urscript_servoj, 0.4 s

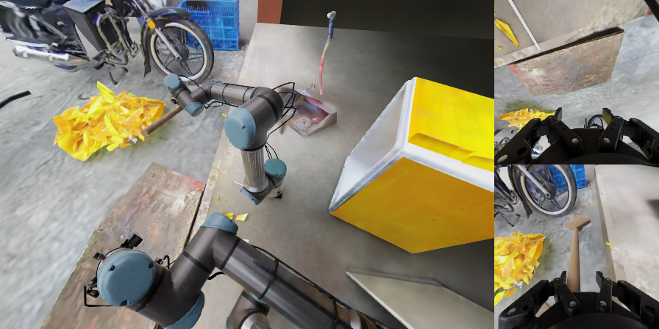R joints 55 -82 102 -136 -107 -129, 550 -560 472, 18 -47 -86, -98 -6 -17, 68. L joints 67 -122 114 -120 -80 0, 441 266 649, 62 -6 -78, 26 95 14, 87. Camera 63 264 1239, 8 -53 -85, -99 -16 0
servoj([0.9654, -1.4318, 1.7823, -2.3702, -1.8685, -2.2513]) # right
rq_move(58) # right
servoj([1.1774, -2.1336, 1.9927, -2.0867, -1.3879, -0.0077]) # left
rq_move(1) # left

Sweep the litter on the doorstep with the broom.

servoj([0.9913, -1.4445, 1.7099, -2.2591, -1.8180, -2.1524]) # right
rq_move(174) # right
servoj([1.1607, -2.1217, 1.9996, -2.1268, -1.3755, 0.0239]) # left
